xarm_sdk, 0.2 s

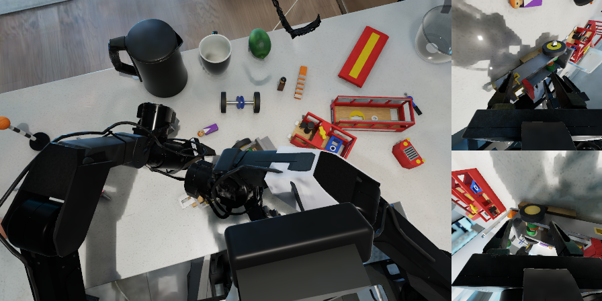R 285 -46 91, 24 -37 -90, -20 88 -42, 70. L 355 76 85, 0 -60 -80, 14 -79 59, 68. Camera 169 52 816, 26 -5 -96, -18 -98 0
right.set_servo_cartesian([285.3, -46.4, 90.8, -154.7, 8.1, -163.3])
right.set_gripper_position(593)
left.set_servo_cartesian([354.6, 76.4, 84.9, 143.7, 4.8, 6.5])
left.set_gripper_position(576)

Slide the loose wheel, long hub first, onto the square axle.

right.set_servo_cartesian([288.9, -55.4, 102.5, -159.2, 6.1, -167.4])
right.set_gripper_position(591)
left.set_servo_cartesian([360.9, 125.4, 84.2, 146.8, -0.3, 7.1])
left.set_gripper_position(541)
